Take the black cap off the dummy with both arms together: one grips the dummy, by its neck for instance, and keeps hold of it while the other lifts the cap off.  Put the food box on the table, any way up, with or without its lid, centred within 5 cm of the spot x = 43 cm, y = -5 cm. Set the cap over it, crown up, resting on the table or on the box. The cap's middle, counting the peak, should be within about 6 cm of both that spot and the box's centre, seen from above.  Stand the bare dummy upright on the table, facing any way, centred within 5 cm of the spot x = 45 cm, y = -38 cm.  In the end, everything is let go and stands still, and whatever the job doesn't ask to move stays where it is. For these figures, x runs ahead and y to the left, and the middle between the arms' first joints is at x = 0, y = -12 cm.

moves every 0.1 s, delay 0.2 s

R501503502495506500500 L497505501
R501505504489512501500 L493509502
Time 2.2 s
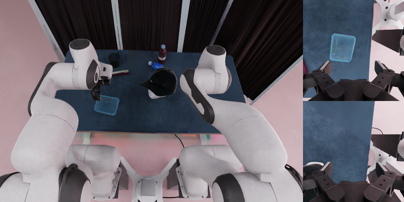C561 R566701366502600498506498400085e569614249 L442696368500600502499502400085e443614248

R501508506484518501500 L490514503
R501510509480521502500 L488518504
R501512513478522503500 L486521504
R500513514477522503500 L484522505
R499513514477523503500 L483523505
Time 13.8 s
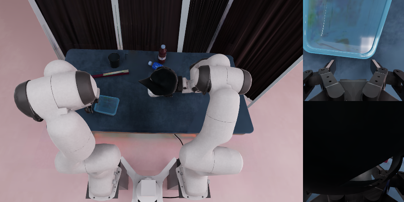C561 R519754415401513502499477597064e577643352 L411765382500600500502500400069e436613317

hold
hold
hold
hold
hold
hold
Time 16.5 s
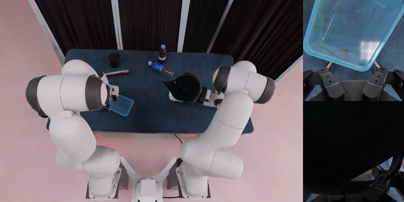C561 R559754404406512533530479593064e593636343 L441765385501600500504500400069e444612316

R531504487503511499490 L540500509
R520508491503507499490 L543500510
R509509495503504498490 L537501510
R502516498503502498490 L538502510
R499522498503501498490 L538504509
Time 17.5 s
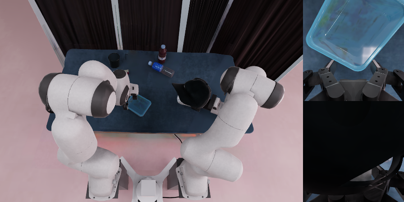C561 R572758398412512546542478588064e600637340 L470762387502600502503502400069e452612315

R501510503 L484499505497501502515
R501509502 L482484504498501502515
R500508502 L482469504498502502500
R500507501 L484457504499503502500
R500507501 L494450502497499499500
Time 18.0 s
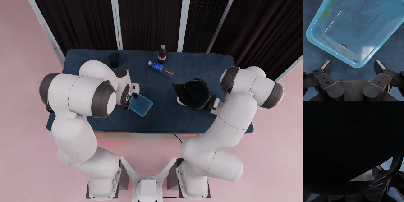C561 R572759399412512546543477587064e600638341 L469761387501600501504501400084e452612313

R500506501 L502449499496495496500
R500505501 L510458497493490493500
R500505501 L517468497491485490500
R500505500 L523477497490483489495
R500505500 L526482497489481488495
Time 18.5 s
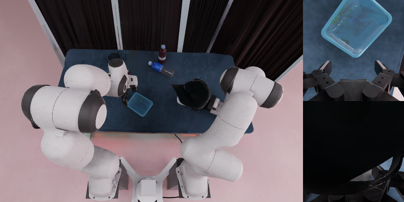C561 R572759399412512547543476587064e600638341 L470744387507600497511497401085e447608301

R500505500 L529484497488481488494
R500505500 L531483497488481488500
R500505500 L532481498489481488500
R500505500 L532479498489481488500
R500505500 L532479497489481487500
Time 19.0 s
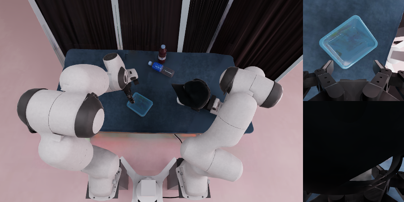C561 R572759399412512547543476587064e600638342 L480737384525596489534480408078e446607298

R500505500 L532478497489481487500
R500505500 L531478497489481487494
R500505500 L531478497489481488494
R500505500 L531478497489481488492
R500505500 L531478497489481487500
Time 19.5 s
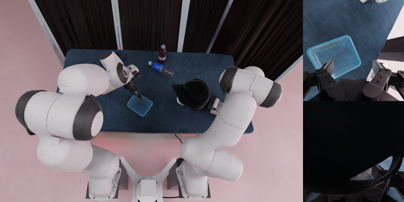C561 R572759399412512547543476587064e599639342 L491730383545588486551462423075e446607296

R500505500 L531478496490481487500
R500505500 L530479495490481487500
R500505500 L530480493489481488500
R500505500 L530479492489481488500
R500505500 L530479491489481487494
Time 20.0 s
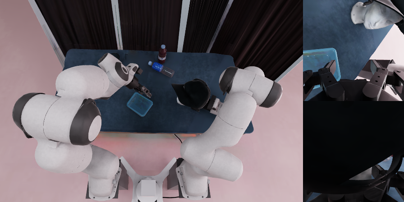C561 R572759399412512547543476587064e599639342 L503722382563577490561443444069e445606293

R500505500 L529479492490481487494
R500505500 L528479492490481488493
R500505500 L528480493490481488500
R500505500 L528480494490480489500
R500505500 L528481494491480489500
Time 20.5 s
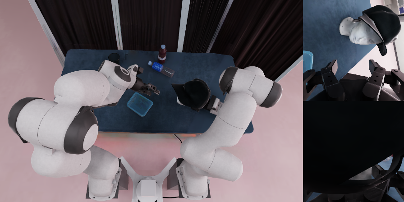C561 R572759399412512547543476587064e599639342 L514715380577563498560426469063e444606288

R500505500 L526482494491482490500
R500505499 L523484494492484491500
R500505499 L519485496494487493500
R500505499 L512490498496491496500
R500505499 L510491499497493496494
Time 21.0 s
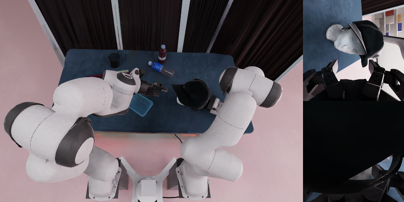C561 R572759400412512547543476587064e599639342 L525708378585551511552415493062e443606283

R500505499 L509492500497493496494
R500505499 L509492500497493497495
R500505499 L510493499497494497500
R500505499 L510492498497494497500
R500505499 L510492498498494497500
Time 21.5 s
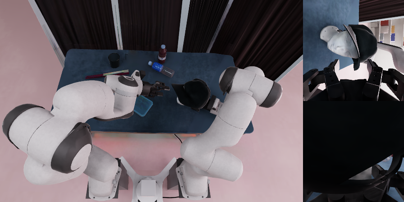C561 R572759400412512547543476587064e599639342 L528706377587547516547412501056e442606281

R500505499 L509493498498495498500
R500505499 L506494498499497499500
R500505499 L504496499
R500505499 L502496500
R500505499 L502497501
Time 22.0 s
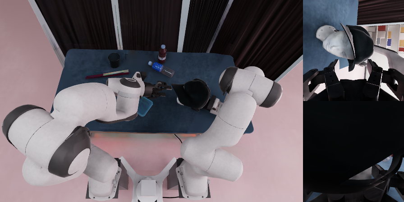C561 R572759400412512547543476587064e600639342 L531704377587544521543410508056e442606280

R500505499 L502497501
R500505499 L502497501
R500505499 L502497501
R500505499 L502497501
R500505499 L502497501
R500505499 L502498501
R500505499 L501498502
R500505499 L500499502
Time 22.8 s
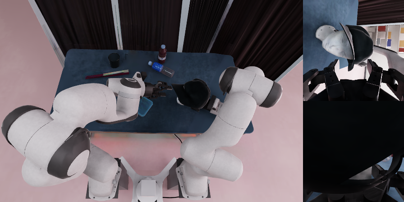C561 R572759400412512547543476587064e599639342 L531704376587544521543410508056e442606279

R500505499 L499500503
R500505499 L499500503
R500505499 L499500503
R500505499 L499500503
R500505499 L499500503
R500505499 L499500503
R500505499 L500500502
R500505499
R500505499
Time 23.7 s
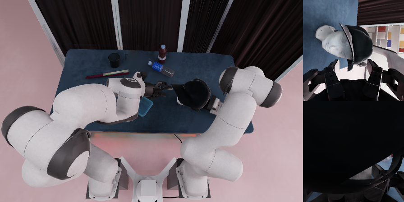C561 R572759400412512547543476587064e599639342 L531703377587544521543410508056e442606278

R500505499
R500505499
R500505499
R500505499 L514508503
R500505499 L526516505501500498500
R500505499 L533521507
R500505499 L540530510
R500505499 L544534514
